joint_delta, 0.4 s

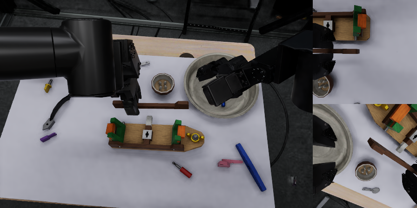R joints -113 -45 126 -106 -22 11 34, 512 -94 117, 25 39 -88, 74 51 44, 32. L joints -112 33 -115 -108 -119 -58 36, 439 100 115, -1 -14 -99, 100 0 -1, 10. Camera 155 21 759, 41 3 -91, 7 -100 0

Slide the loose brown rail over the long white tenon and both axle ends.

R500500500500500500500499 L517496492503490507484490
